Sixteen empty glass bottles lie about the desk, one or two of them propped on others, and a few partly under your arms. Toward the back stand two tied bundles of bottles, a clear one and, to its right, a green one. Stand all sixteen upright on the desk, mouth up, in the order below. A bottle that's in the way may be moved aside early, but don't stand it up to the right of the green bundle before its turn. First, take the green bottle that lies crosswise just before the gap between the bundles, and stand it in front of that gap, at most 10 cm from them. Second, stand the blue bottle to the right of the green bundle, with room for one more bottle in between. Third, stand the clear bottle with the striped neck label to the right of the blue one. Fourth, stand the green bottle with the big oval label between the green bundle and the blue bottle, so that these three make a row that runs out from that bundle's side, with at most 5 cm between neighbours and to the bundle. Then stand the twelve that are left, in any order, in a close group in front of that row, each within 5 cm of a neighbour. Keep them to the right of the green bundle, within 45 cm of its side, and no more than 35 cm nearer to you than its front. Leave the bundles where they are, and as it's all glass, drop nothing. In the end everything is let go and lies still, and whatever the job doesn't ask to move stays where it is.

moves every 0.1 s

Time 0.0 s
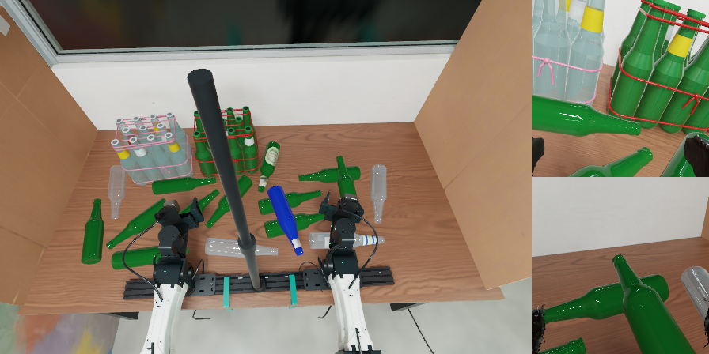C557 R567707363525505597597496475092 L426706357494503600597476507093

L500496502498501505460
L500493505495503509460
L502492508492506515476
L504485511493509519494
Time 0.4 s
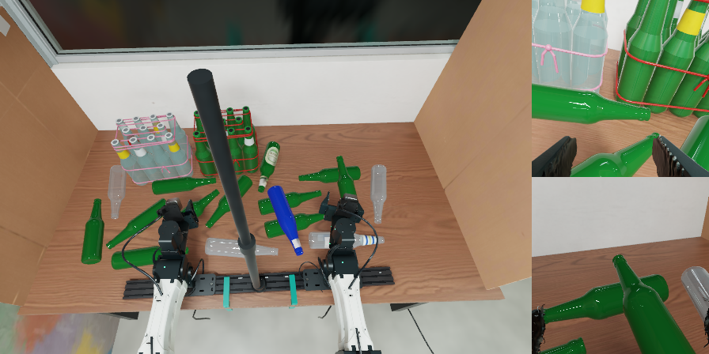C557 R567707363525505597597496475092 L425709358495514599598484507049

L506484513493512521500
L507487514493513522500
L506487515493514523500
L505487515494515523500
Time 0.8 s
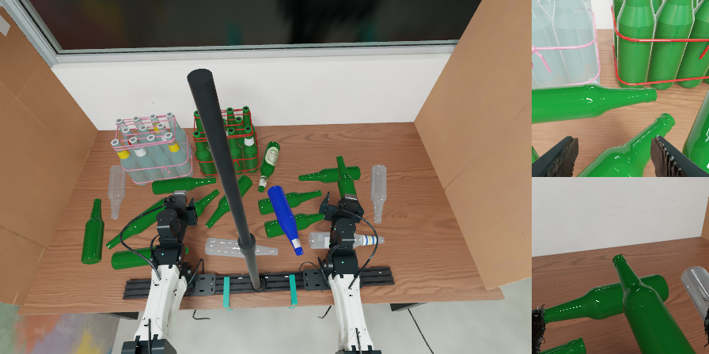C557 R567707363525505597597496475092 L425710362502529596600504497048

L504487517494516523500
L504490517494516523500
L503492517493517523500
L501493517493516523500
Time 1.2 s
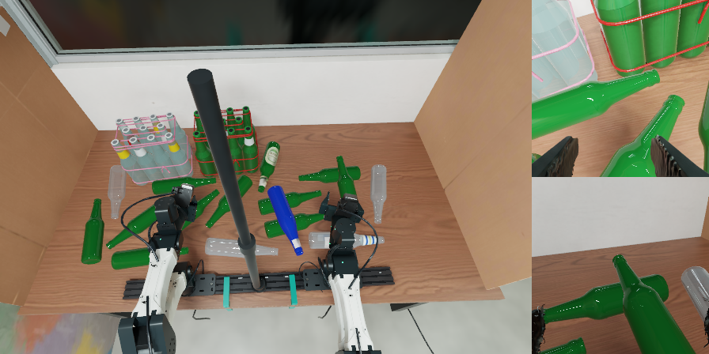C557 R567707363525505597597496475092 L425711366507540591596521483048

L500492519494517523500
L499492520494517522500
L498493520494517522500
L498493520495517522500
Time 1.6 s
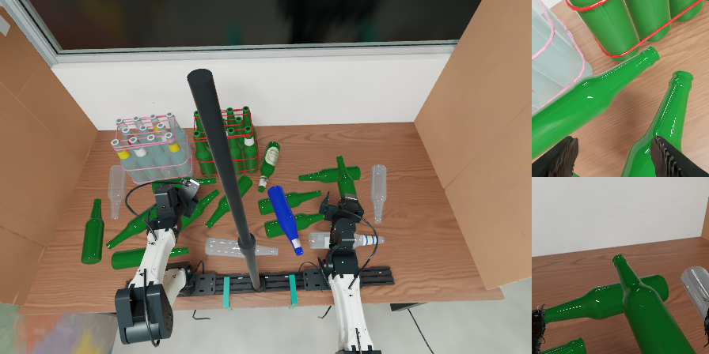C557 R567707363525505597597496475092 L424713371511556582586536464048

L497493520495518521500
L497492521495518521500
L497493522495518521500
L498494522495519521500
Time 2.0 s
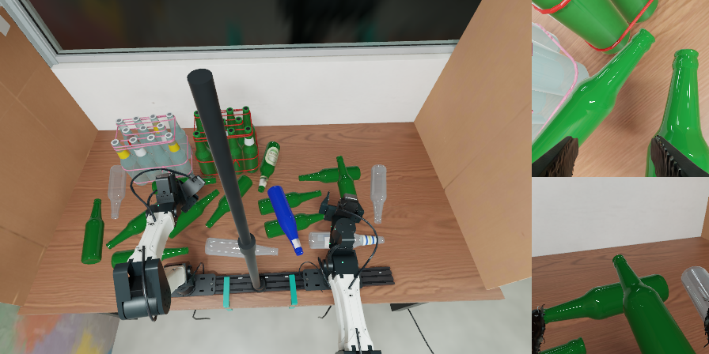C557 R567707363525505597597496475092 L423715377513569572568547443048

L498495522495519521500
L499496522495519521500
L497497523494519521500
L496497523494518521500
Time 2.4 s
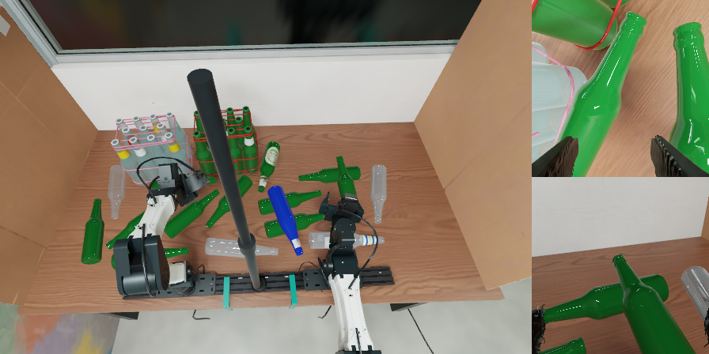C557 R567707363525505597597496475092 L422717382511579560547549427048

L494498522495517520500
L494498519496515518500
L494499516496513515500
L496496512498509511500
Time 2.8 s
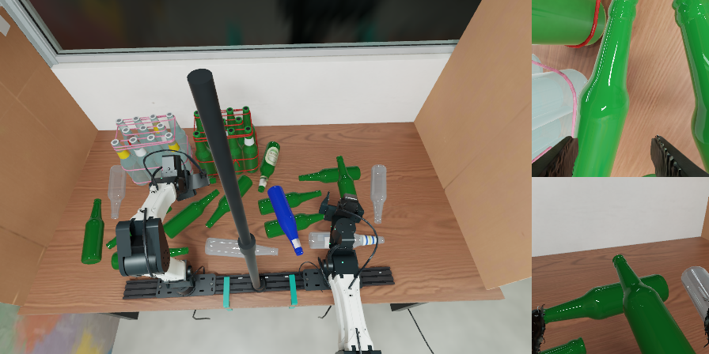C557 R567707363525505597597496475092 L420718386507585553530549418048

L496495512499508509500
L497495512498508509500
L496497513497508509500
L496498513497508509500
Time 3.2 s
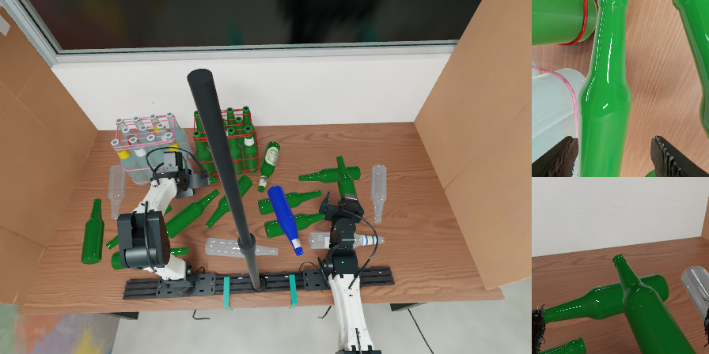C557 R567707363525505597597496475092 L419720388503588547519546413048

L497497512498507508500
L499495511500506506500
L500493509501504503500
L500492508502502502500
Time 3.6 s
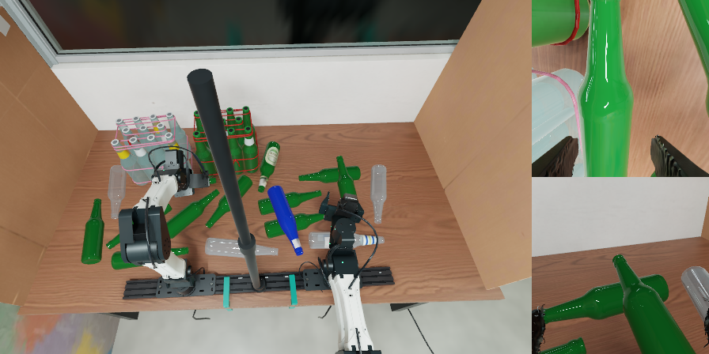C557 R567707363525505597597496475092 L418721389500590544513544411048

L500492508
L500493508
L501494506
L501497503
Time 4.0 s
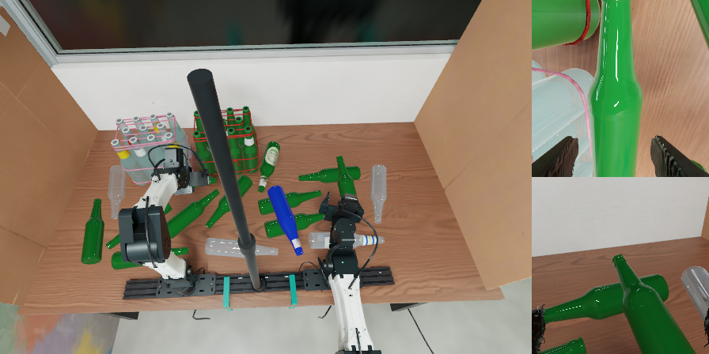C557 R567707363525505597597496475092 L418719391500589546511546412048

hold
hold
hold
L492510499500499502526
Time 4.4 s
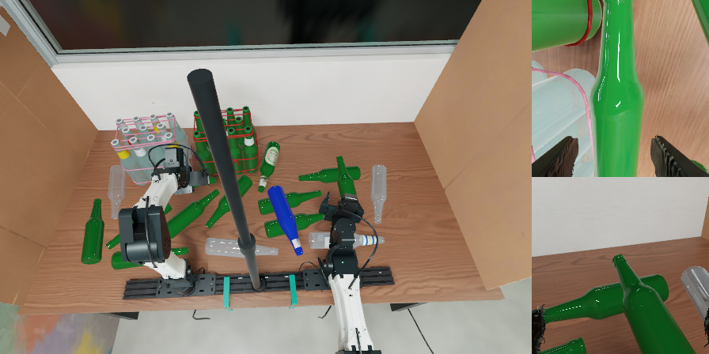C557 R567707363525505597597496475092 L418719391500589546511546412055

L485517498500497503526
L481523495500496504512
L480528489498496504500
L482525488497496504500
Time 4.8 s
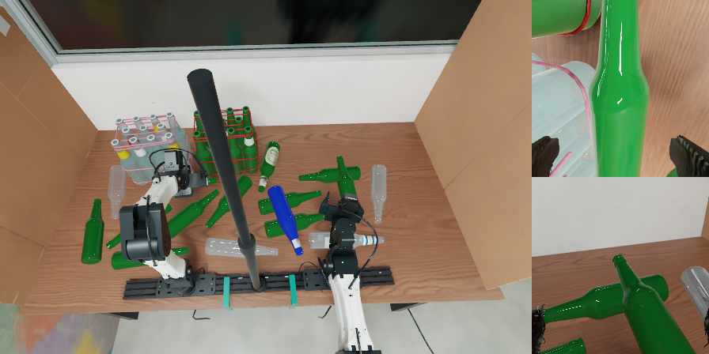C557 R567707363525505597597496475092 L415722392496587548511549413073

L485519493499497504500
L487515498501497503500
L488514499501497503500
L488515497500498503500
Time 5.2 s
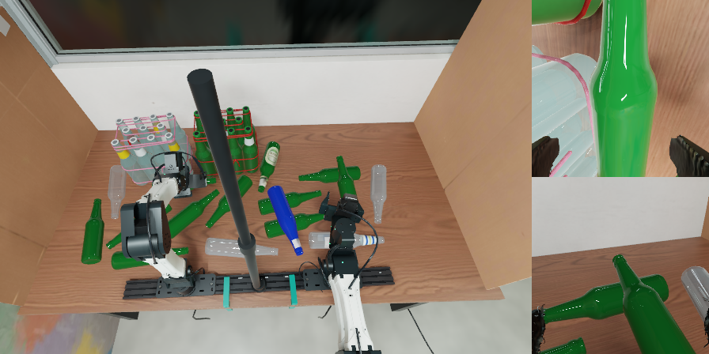C557 R567707363525505597597496475092 L413724394492585551510552415073

L489515497500498502500
L489514497500498502500
L489514497500498502500
L491513495499498502500
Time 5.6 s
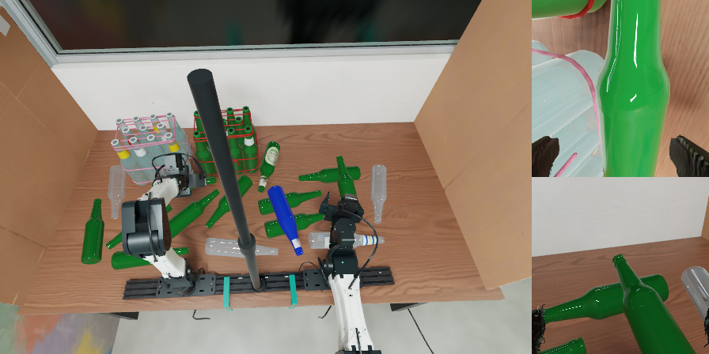C557 R567707363525505597597496475092 L411725396490584554508555417073

L492512492498498501500
L493511491498498500500
L494510491498498500500
L494510492498498500500
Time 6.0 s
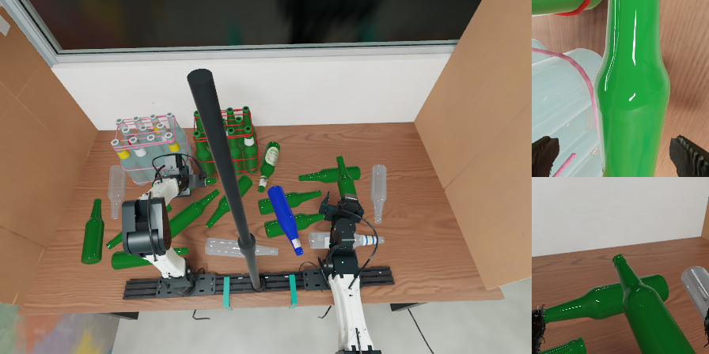C557 R567707363525505597597496475092 L411726396489584553508554416073

L494509492
L495507493
L497504496
L499501499
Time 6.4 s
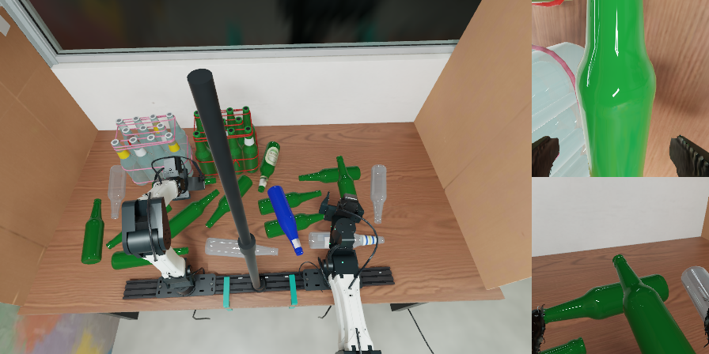C557 R567707363525505597597496475092 L410728394489585552509553416073

hold
hold
L494512505501499501500
L490522510501498502500
L490525506
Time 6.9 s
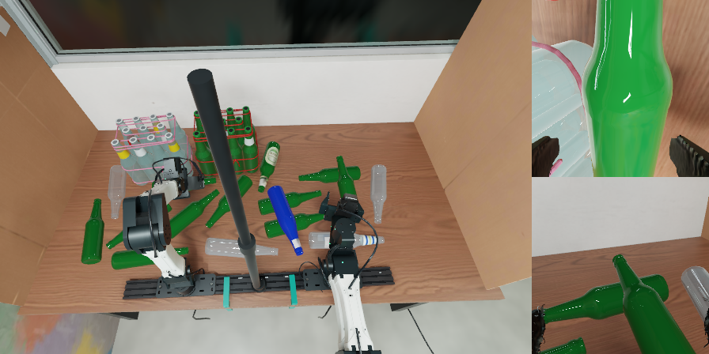C557 R567707363525505597597496475092 L408732396487583554510555417073

L493520507498499501500
L495509514501500501500
L496506517
L496501519503500501500
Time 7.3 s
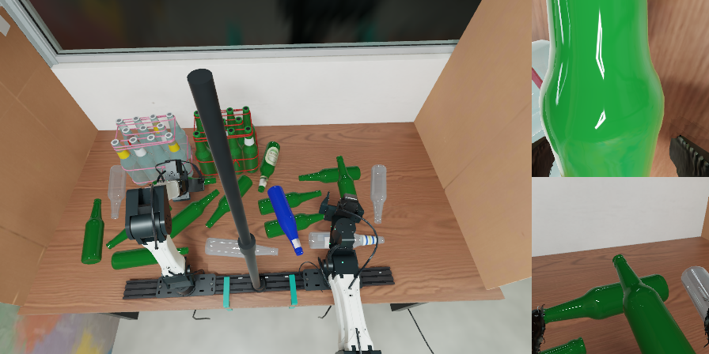C557 R567707363525505597597496475092 L406738398486584552510553416073

L497494518504500501500
L498496512
L498498510502501500500
L498501507
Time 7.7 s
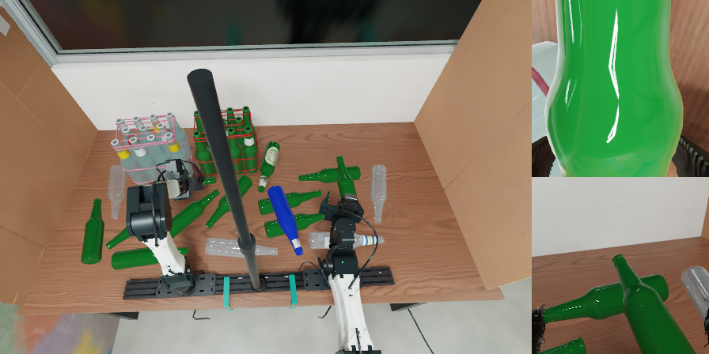C557 R567707363525505597597496475092 L405739400486583553510555417073

L499503506500500500500
L500503506
L500503505500501500500
L501501505
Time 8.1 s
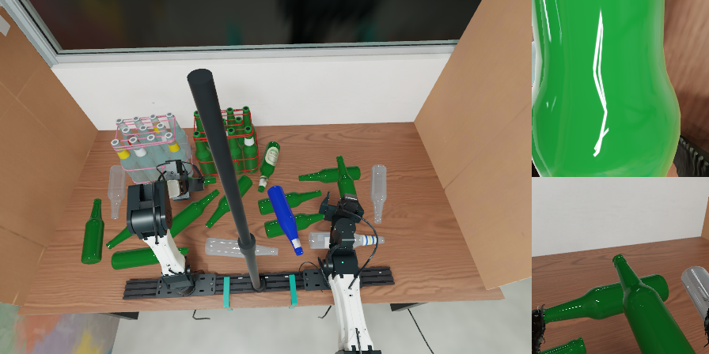C557 R567707363525505597597496475092 L405741400486584553509554416073

L501500504
L501500504
L501500504
L501500504
L501500504
L501500504
L501500503
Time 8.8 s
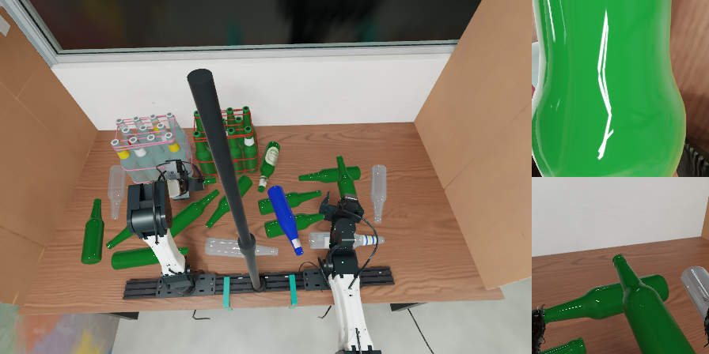C557 R567707363525505597597496475092 L405741401486584553509554417073

L501500502
L501500502
hold
hold
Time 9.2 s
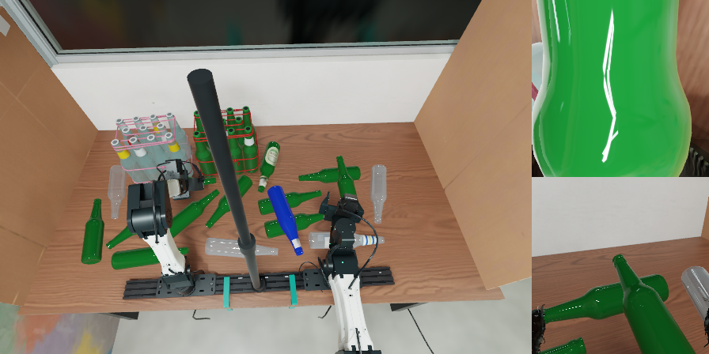C557 R567707363525505597597496475092 L405741401486584553509554417073

hold
hold
L501500500500500499460
L501500500500500499460
L501499500500500499460
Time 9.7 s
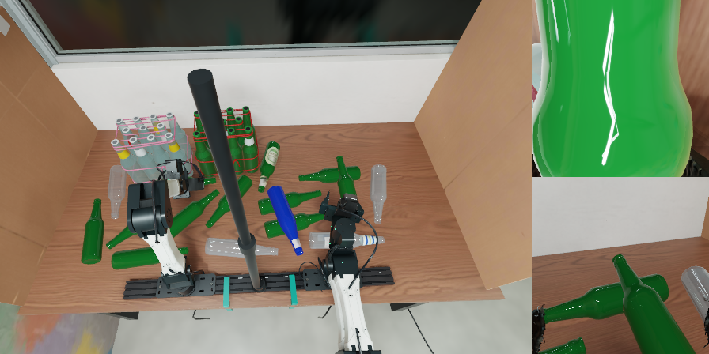C557 R567707363525505597597496475092 L405741401486584553509554417064

L501499500500500499460
L501499500500500499460
hold
L501492501501500499490
L502485501503500499490
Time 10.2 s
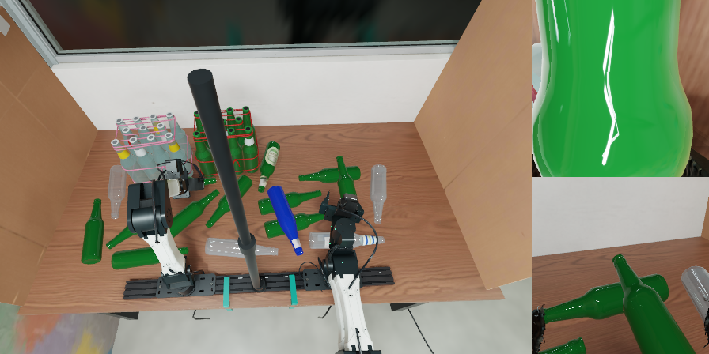C557 R567707363525505597597496475092 L405741401486584553509554416064

L503477500504500500490
L505469498505500500490
L507459497506500500490
L508449498509501501490
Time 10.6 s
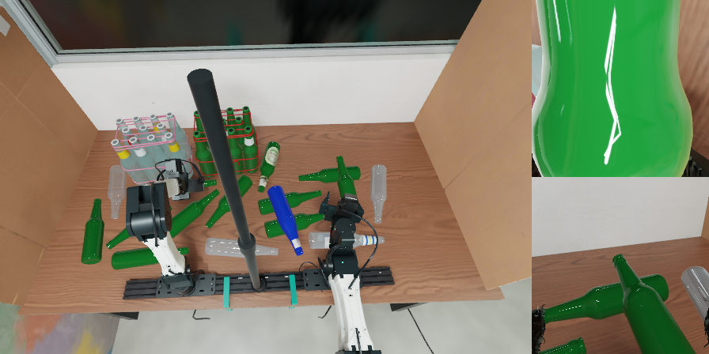C557 R567707363525505597597496475092 L406739398488587549510550414064

L506444496510498498490
L505444493510496495490
L504457497510496496490
L502467504510498498490
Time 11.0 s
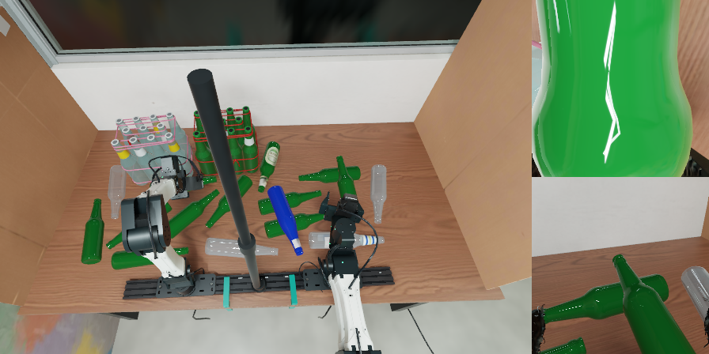C557 R567707363525505597597496475092 L408729394491586550514551415064

L501475506509499500490
L500478506508499501490
L499478506508499502490
L498478506508499502490
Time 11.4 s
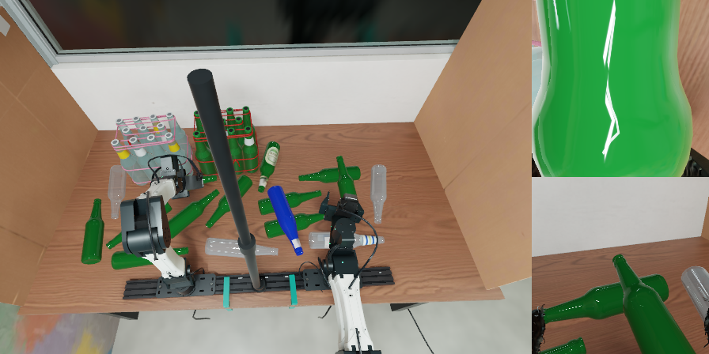C557 R567707363525505597597496475092 L409728394492585552515553416064

L498481505506499502490
L498488503504499502490
L499495502
L499498501
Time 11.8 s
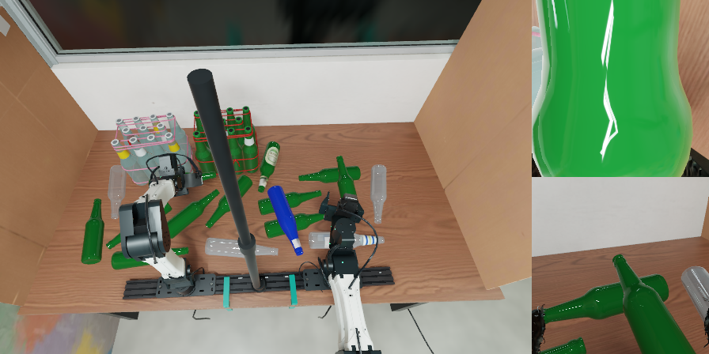C557 R567707363525505597597496475092 L409724395491583556515556419064

L498499500
hold
hold
hold
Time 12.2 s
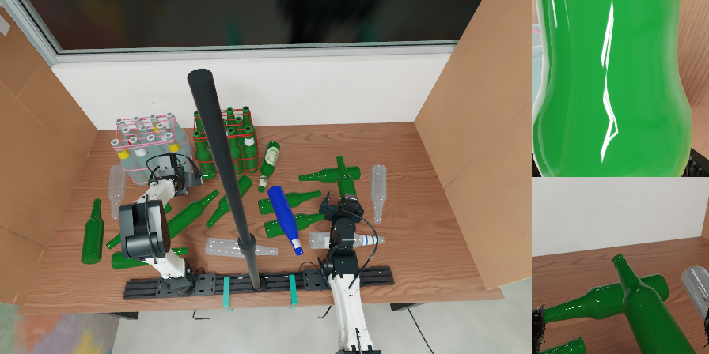C557 R567707363525505597597496475092 L408724395490582556515557419064

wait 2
L503490499504498495490
L506480498508497490490
L511473499511495484490
L514473501513495479490
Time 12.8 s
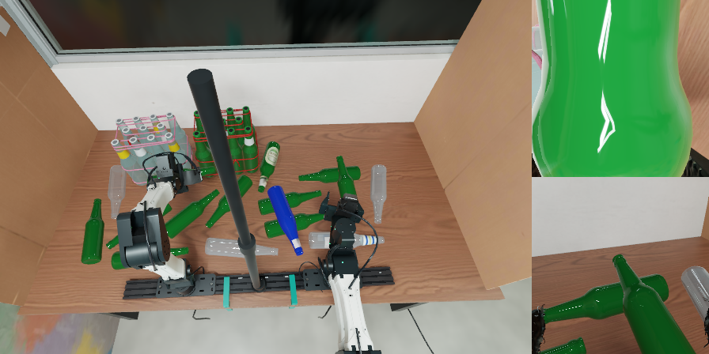C557 R567707363525505597597496475092 L410716395494577564521564426064

L513479501512494476490
L513485501511494474490
L513489501509494473490
L514490501509494472490
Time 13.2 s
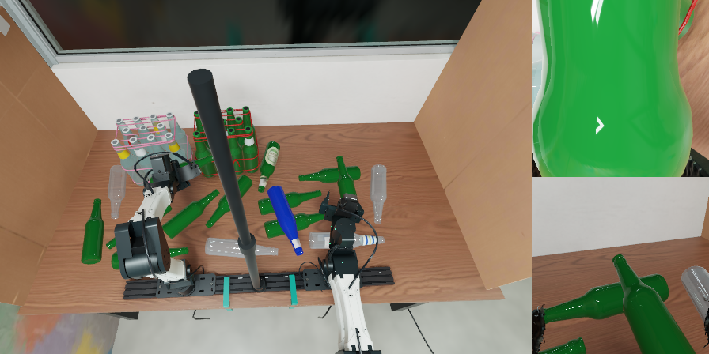C557 R567707363525505597597496475092 L412711396504566575541567438064

L513491500509495472490
L512492500509495472490
L511494499507495471490
L511495499507495471490
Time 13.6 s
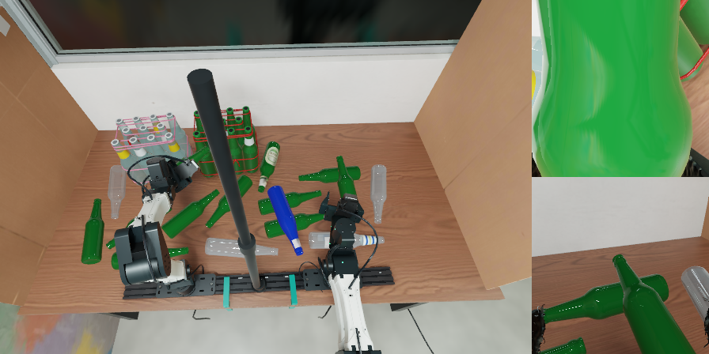C557 R567707363525505597597496475092 L414708396512554583561563451064

L511496499507496470490
L510496499507496470490
L509498498505497470490
L509499498505497470490
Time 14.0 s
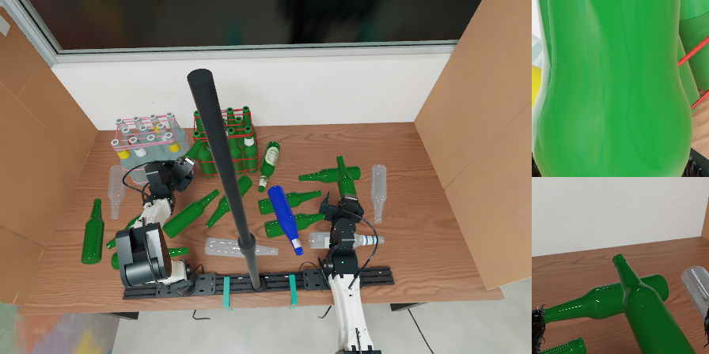C557 R567707363525505597597496475092 L416706397518539590578550462064

L508499498505497470490
L507500497504497470490
L506504497503498470490
L505507497503498469490
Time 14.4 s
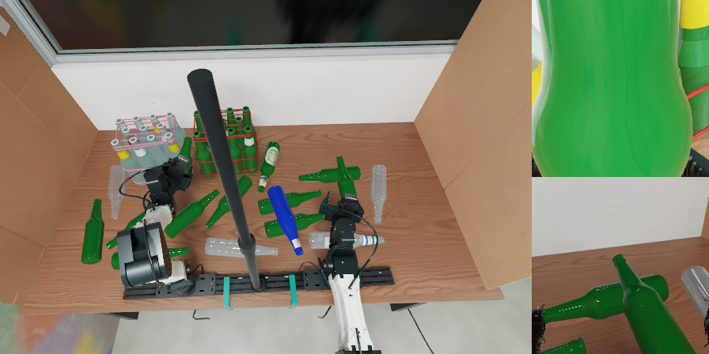C557 R567707363525505597597496475092 L418703397522521595590533472064

L505515498502498469490
L504526498499499469490
L503541498496500473490
L503548498495500478490
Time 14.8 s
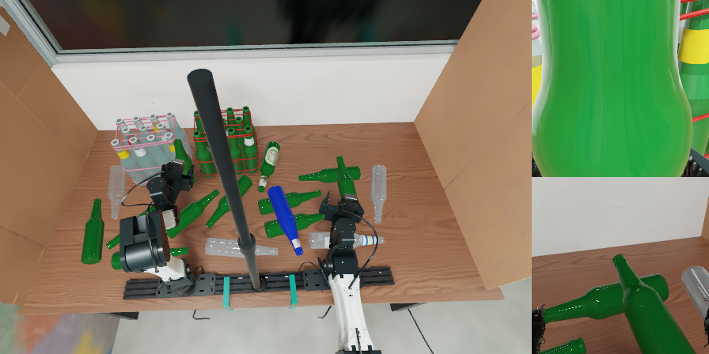C557 R567707363525505597597496475092 L419706397523505597597512477064

L502542498493501485490
L502539498492501490490
L502532499495502494490
L502531499495502497490
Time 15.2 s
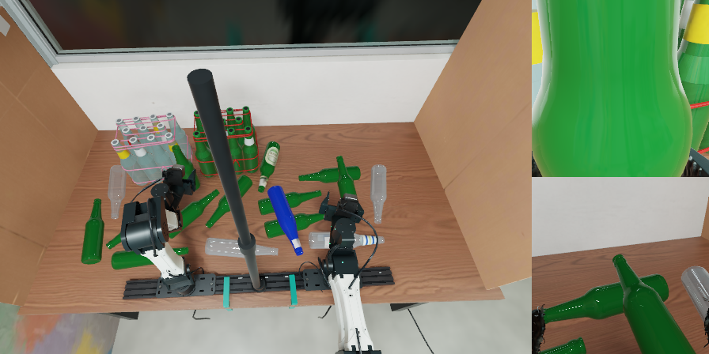C557 R567707363525505597597496475092 L420713397522504597597504478064

L503533498494502497490
L503529497495502498490
L502525498495502498490
L502525497495502498490
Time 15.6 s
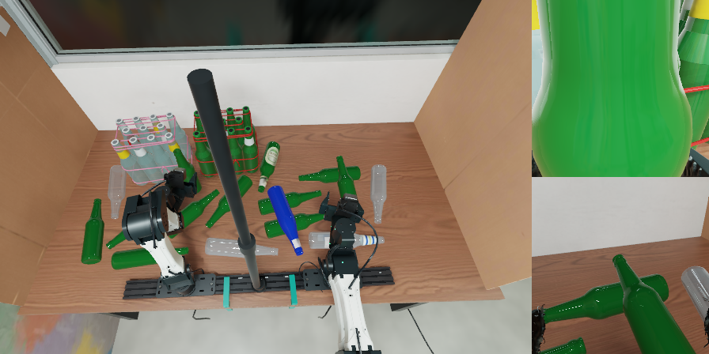C557 R567707363525505597597496475092 L420719397522505597597502478064

L503523497496502499490
L502524497495502499490
L502524497495502499490
L502520497496502499490
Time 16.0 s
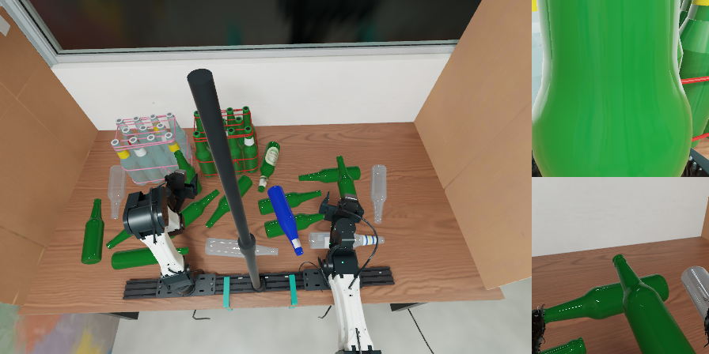C557 R567707363525505597597496475092 L420722397522505597597502478064

L503517497496502499490
L503515497495502499490
L503515497496502499490
L503514497496502499490
L503514497496502499490
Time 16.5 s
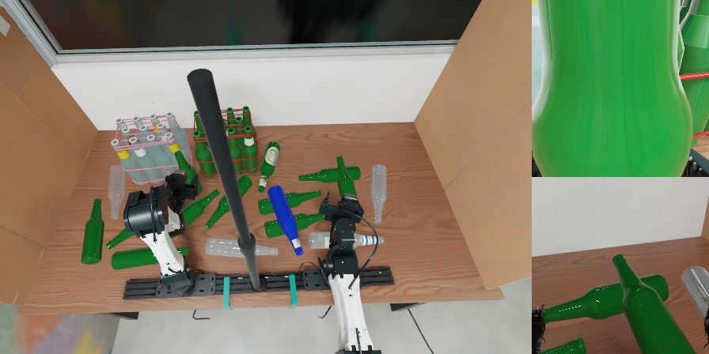C557 R567707363525505597597496475092 L420723397522506597597502478064

L502512497496502499490
L502511497497502499490
L502510497497502499490
L502510497496501499490
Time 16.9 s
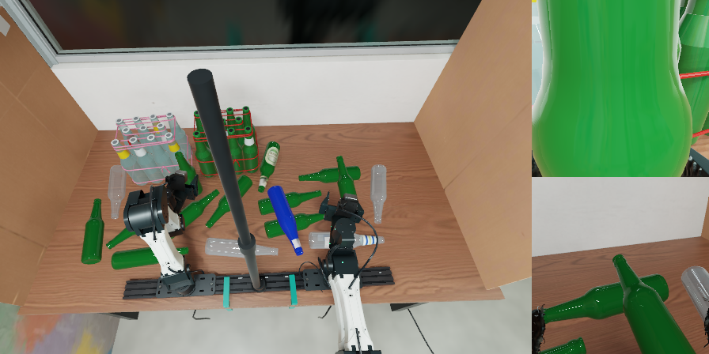C557 R567707363525505597597496475092 L420723397523505597597502477064

L501510498496501499490
L501509498496500499490
L501509498497500499490
L501508498
L501509498497500499490
L501508498497500499490
L501508498497500499490
L501508498
L501507498
L501507498
L501507498
L501507498
L501507498
L501504499
L500502500
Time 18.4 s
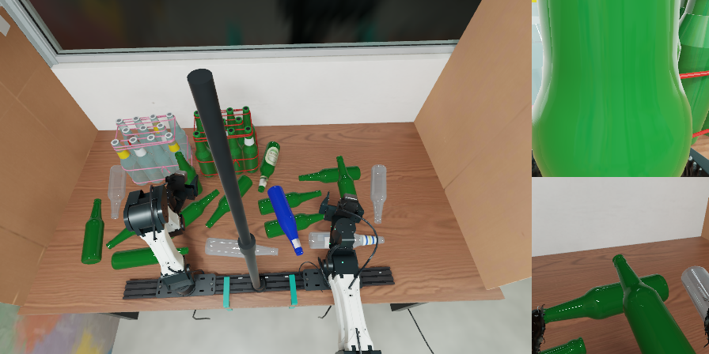C557 R567707363525505597597496475092 L420723397523505597597502476064

L500502500497500500528
L500502500498500500528
L500500499499500500523
L498485504505499502500
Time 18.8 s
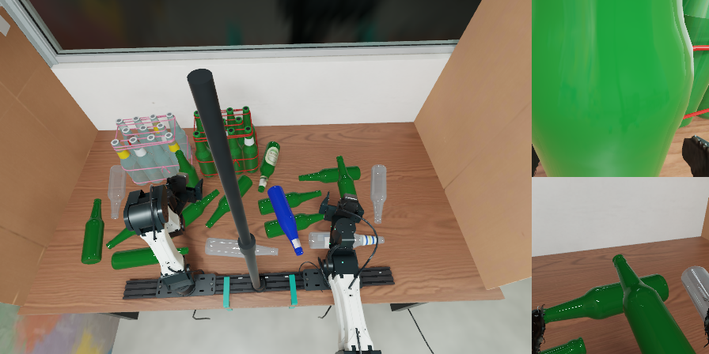C557 R567707363525505597597496475092 L421728396525512596597497475090

L497483504506499502500
L497483505506498502500
L497483505506499502500
R508492497498504501500 L495473500508498502500
R516485493496507503500 L493464495510498503500
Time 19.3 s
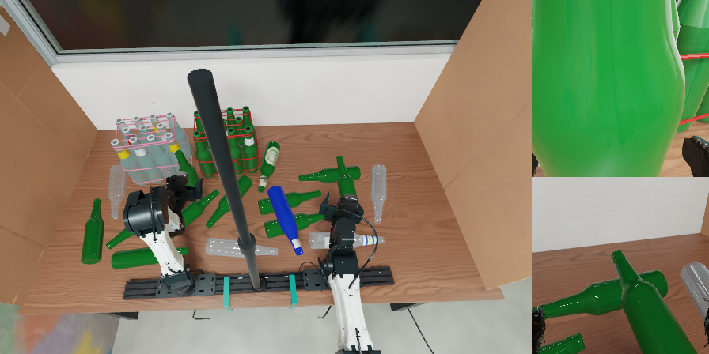C557 R569709363527509596596496473092 L421724396525509596597499475090

R527477487493512505500 L490464482508498502500
R532470483494515506500 L489474471503498501500
R533474480493516506500 L491479465500500501500
R532479479493515507500 L494478465
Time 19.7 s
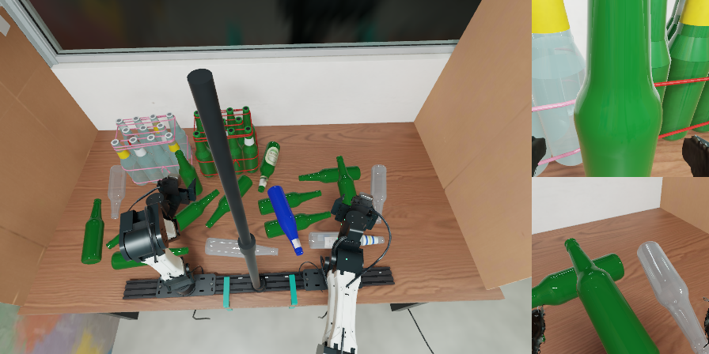C557 R579705356542522588590496457092 L417716388522506597598500478090

R531483478493515507500 L505478466502507507500
R529485478494515506500 L516480468502511511500
R528487477493514506500 L527480477503516516500
R528488476493514506500 L533478485506518519500
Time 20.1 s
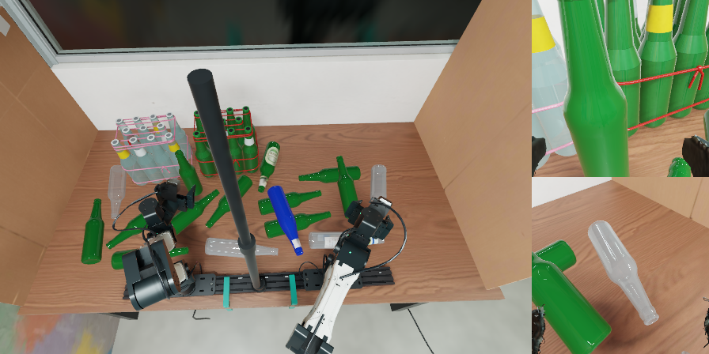C557 R592704345560539570577497436092 L421709377530509595595508469090

R517487486496508503500 L535481491506519521500
R505487497 L537481494507520522500
R499488502501497498500 L537480496508520523500
R499489502501497497500 L537482496508520524500
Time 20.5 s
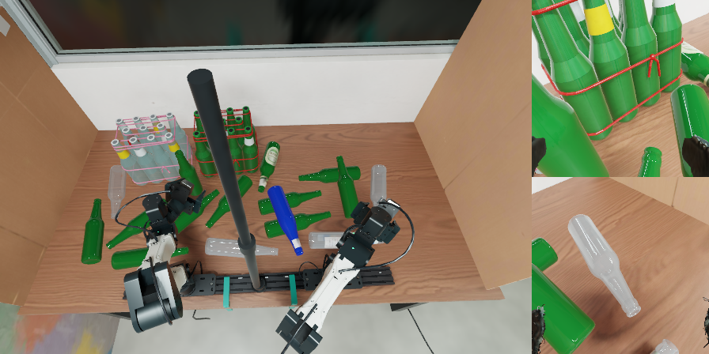C557 R594704343562543566574498432092 L432706375546517587584525451090

R500489501501498497500 L536484496507519524500
R500489501501499497500 L536484496508519523500
R500490501 L534484496508519523500
R500494500 L532486497508518523500
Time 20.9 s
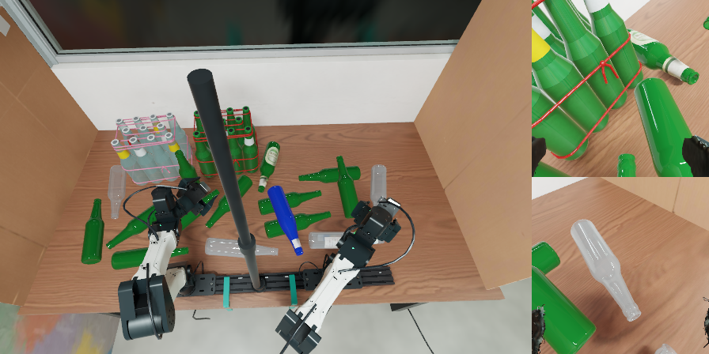C557 R594702343562541567574497433092 L444705373560528575564539434090

R501497500 L531490498507517522500
L530494500506517522500
L529496500504517522500
L528497500504517522500
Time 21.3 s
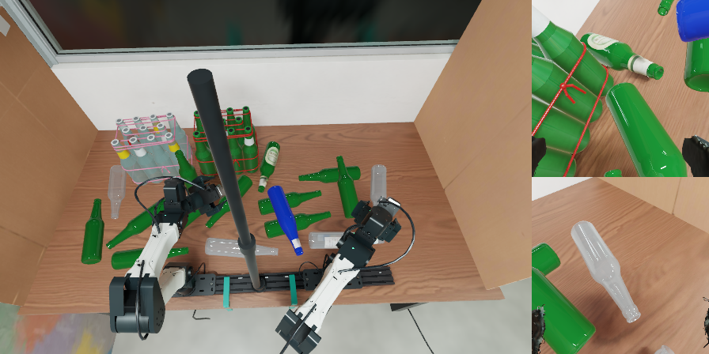C557 R594701343562541567574496433092 L455704371567542561539549422090

L529493499506517521500
L529492498507517521500
L528492498506517521500
L527493498506517520500
